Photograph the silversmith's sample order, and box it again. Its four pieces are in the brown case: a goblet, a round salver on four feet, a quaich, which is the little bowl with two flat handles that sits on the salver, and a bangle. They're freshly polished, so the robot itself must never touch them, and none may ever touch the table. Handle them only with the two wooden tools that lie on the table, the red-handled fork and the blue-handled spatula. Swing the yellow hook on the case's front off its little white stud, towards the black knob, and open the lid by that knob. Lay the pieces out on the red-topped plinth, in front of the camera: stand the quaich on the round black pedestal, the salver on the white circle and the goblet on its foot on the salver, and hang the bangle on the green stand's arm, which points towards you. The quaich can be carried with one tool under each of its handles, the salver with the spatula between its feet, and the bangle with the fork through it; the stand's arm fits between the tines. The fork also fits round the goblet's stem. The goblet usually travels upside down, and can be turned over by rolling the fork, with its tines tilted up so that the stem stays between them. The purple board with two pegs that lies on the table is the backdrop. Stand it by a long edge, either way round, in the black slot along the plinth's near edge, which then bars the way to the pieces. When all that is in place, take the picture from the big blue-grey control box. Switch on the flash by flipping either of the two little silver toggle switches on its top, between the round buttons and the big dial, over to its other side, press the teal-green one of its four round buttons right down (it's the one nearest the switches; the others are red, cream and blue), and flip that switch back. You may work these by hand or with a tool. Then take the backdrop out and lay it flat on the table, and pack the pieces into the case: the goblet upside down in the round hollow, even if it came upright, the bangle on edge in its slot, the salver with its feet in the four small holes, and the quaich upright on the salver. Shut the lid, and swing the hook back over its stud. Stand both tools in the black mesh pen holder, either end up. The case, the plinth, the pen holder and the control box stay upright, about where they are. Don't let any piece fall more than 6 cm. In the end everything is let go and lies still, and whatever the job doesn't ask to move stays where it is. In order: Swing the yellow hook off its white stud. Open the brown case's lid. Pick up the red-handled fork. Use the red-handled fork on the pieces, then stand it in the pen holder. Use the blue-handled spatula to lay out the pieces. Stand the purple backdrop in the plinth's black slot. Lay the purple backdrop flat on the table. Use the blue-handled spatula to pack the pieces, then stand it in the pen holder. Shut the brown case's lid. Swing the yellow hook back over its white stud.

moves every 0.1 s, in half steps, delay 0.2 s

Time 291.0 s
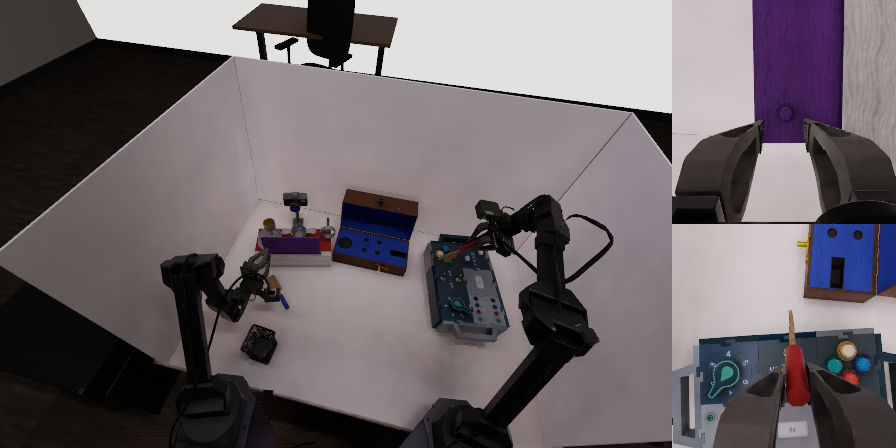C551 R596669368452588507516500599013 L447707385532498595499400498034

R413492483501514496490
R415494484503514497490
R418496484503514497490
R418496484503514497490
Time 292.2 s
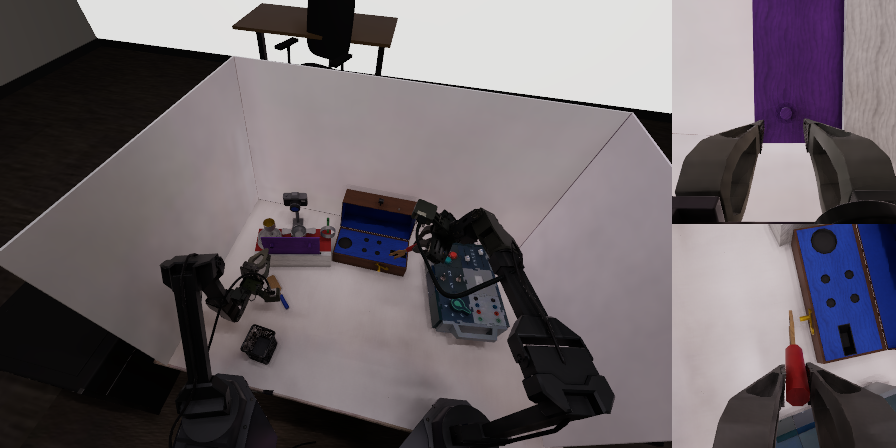C551 R553666363458587527544493590014 L447707386532497595499400498034

R419500486507510507490 L509510520
R419504486506510508490 L510510518
R422502489506510508490 L509508517499502501500
R421504487506508508490 L507504518
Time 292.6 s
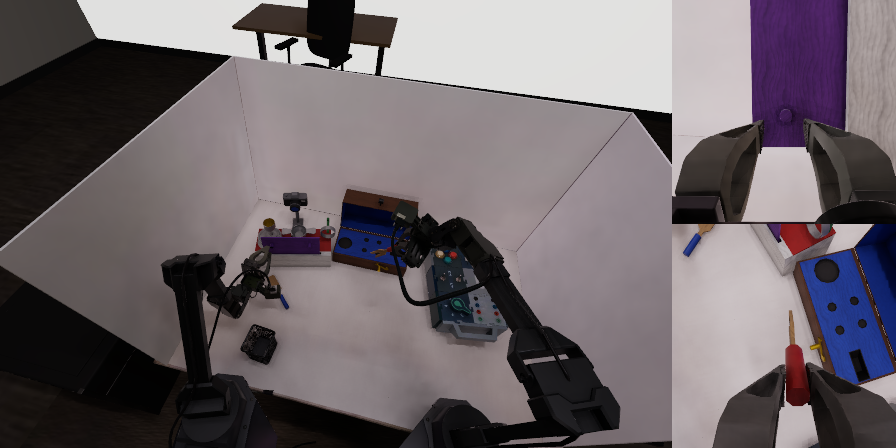C551 R541665362456584533550492586014 L448707388532497595499400498034

R419504486506508511490 L506502517501502499500
R419502486506508511490 L506500517
R421508487503508511490 L504500513
R422514489502508513490 L504504507
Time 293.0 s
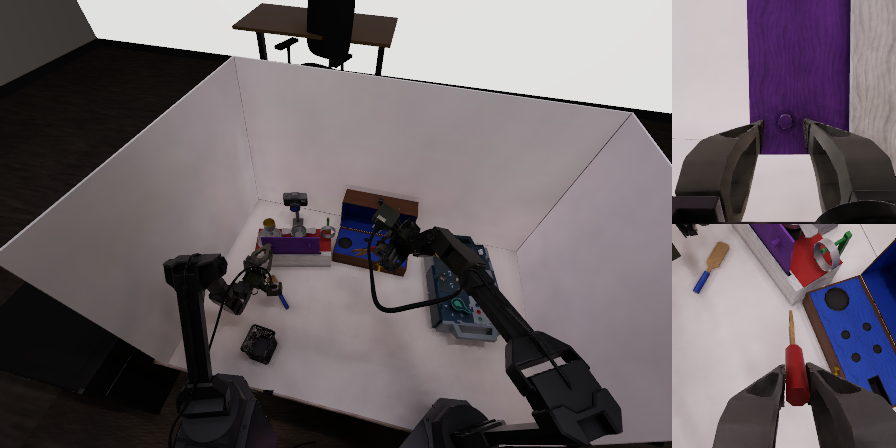C551 R525664360452578540557493582014 L449706391533497594499400497034

R429518490500508511490 L503506503
R449524492499506507490 L503506503
R459520496500504506490 L503504503
R465518499500504506490 L501502501
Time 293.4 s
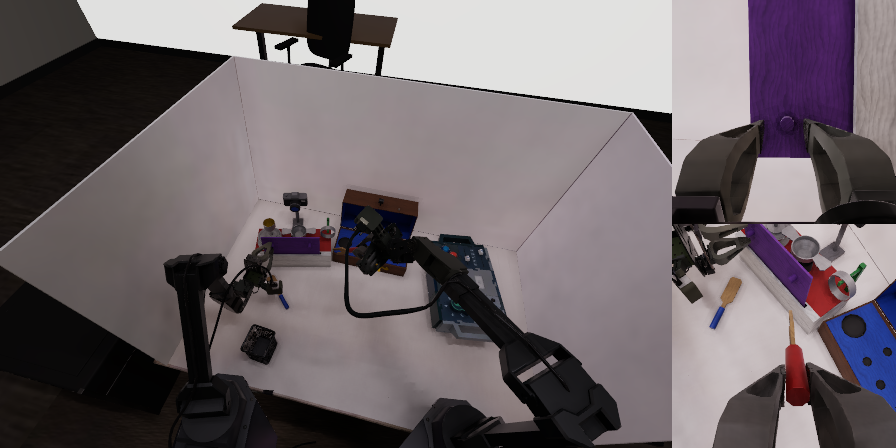C551 R512663359448573544561496579014 L449707392533497594499400497034

R466516501499504504490
R469514500499504504490
R473514502
R479510502500502503490
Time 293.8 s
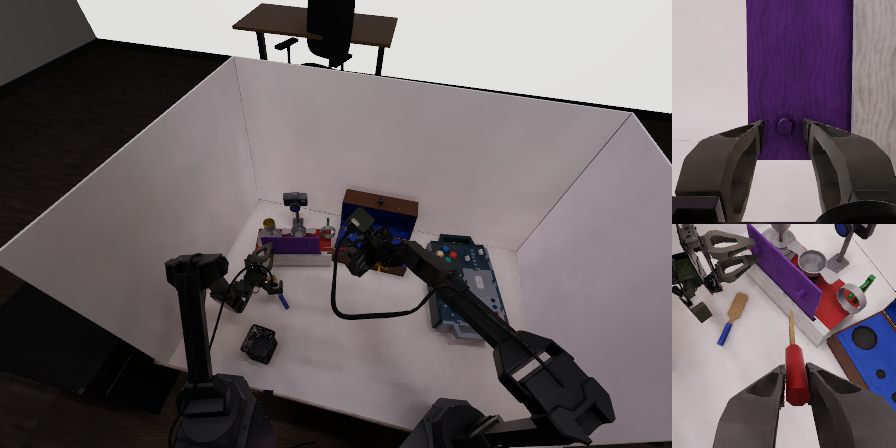C551 R507664359446571546564499577014 L449707392533497594498400497034

R480508503
R480506503503502503490
R477504503
R482506502501502501490
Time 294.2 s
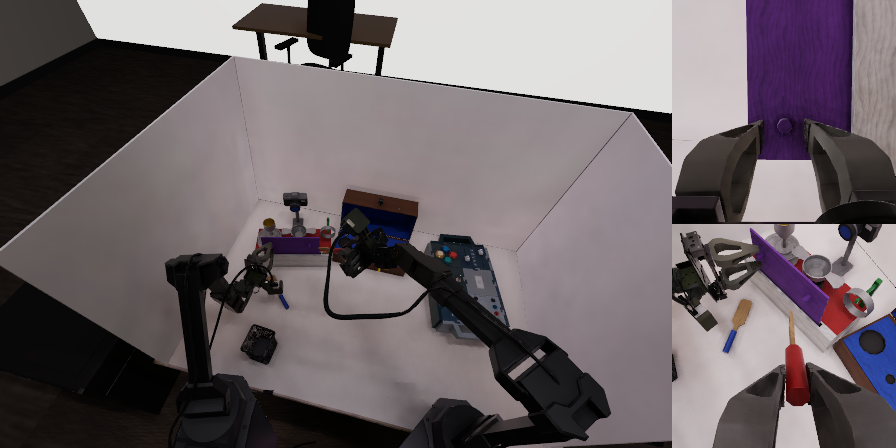C551 R504664359445570546565500576014 L449707392533497594498400497034

R489510500
R493506502
R496508504
R496508504
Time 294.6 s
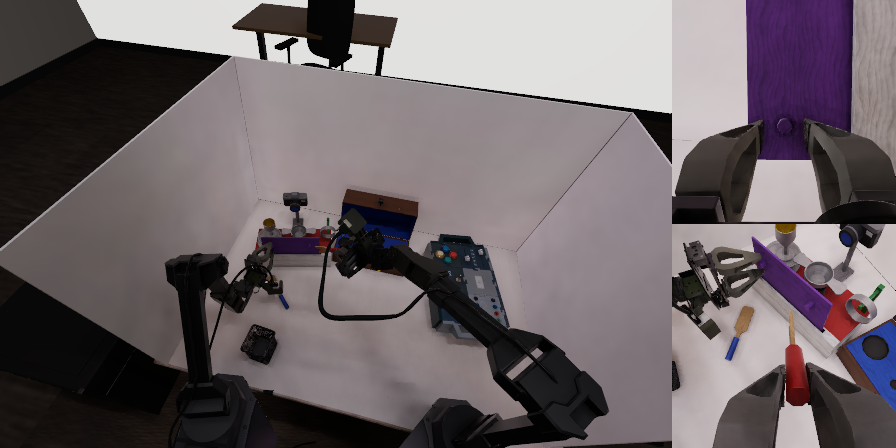C551 R502664359445568548566500575014 L449707392533497594498400497034

R497510503
R497504500
hold
hold
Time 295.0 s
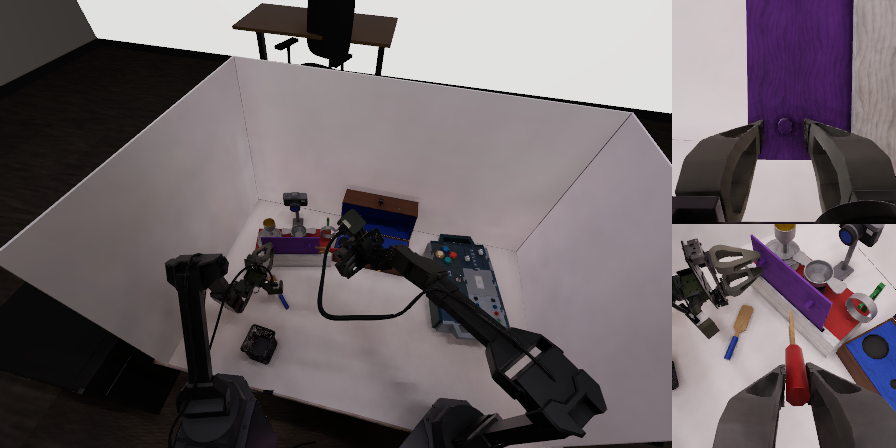C551 R502665359445569548566500575014 L449707392533497594498400497034

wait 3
L501500504
L502500507
L502502507
L501502504
hold
